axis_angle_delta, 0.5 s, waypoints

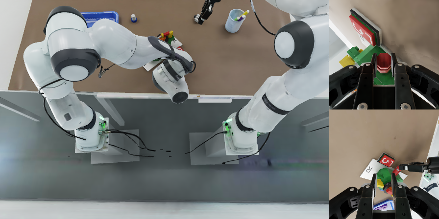R 447 -166 194, -27 33 -91, -94 14 33, 29. L 322 -19 35, 85 12 -51, -49 53 -70, 25. Camera -281 14 1001, 31 -1 -95, 1 -100 1

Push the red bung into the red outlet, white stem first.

right position: 0.0 0.0 0.0; rotation: -0.19 -0.61 -0.77 0.1; gripper: 2.9
left position: 0.6 0.5 0.0; rotation: -0.70 -0.28 0.66 0.3; gripper: 0.0
